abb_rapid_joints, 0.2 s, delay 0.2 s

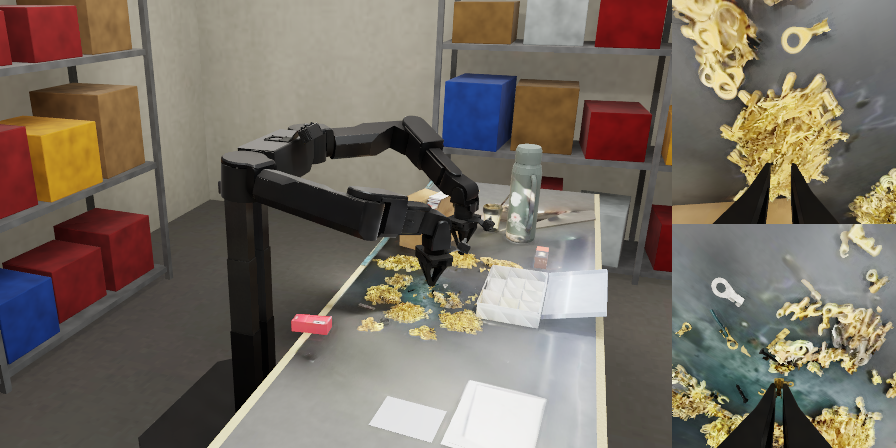R joints -86 16 105 -86 -98 -28 71, 575 -26 44, -3 1 -100, 66 -75 -3, 5. L joints 89 -43 -109 87 96 18 -70, 601 252 53, 0 1 -100, -43 -90 -1, 15. Torso joints 100. Base. Camera 916 -1605 792, -34 87 -34, 93 37 0
T_ROB_R: MoveAbsJ [-85.8,16.1,104.9,-86.2,-98.0,-28.2,71.3], vmax, fine, tool0;
T_ROB_R: g_MoveTo 5.3;
T_ROB_L: MoveAbsJ [89.3,-42.7,-108.7,87.1,96.2,18.0,-70.4], vmax, fine, tool0;
T_ROB_L: g_MoveTo 15.0;
Set_torso [100.0];
Set_base [0.0,0.0,0.0];

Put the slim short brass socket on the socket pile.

T_ROB_R: MoveAbsJ [-87.5,18.9,107.5,-80.7,-98.0,-17.3,70.5], vmax, fine, tool0;
T_ROB_R: g_MoveTo 3.6;
T_ROB_L: MoveAbsJ [89.3,-37.5,-107.2,88.6,98.7,28.8,-70.2], vmax, fine, tool0;
T_ROB_L: g_MoveTo 5.6;
Set_base [0.0,-0.1,0.0];
